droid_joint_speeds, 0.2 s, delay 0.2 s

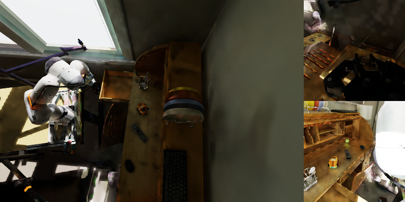R joints 20 51 29 -133 -87 126 132, 261 237 -119, 28 -46 -84, 18 89 -43, 33. Camera 739 -320 1270, 3 28 -96, 99 -13 0

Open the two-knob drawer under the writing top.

[0.02, 0.01, -0.01, 0.02, 0.03, 0.00, -0.01, 0.14]
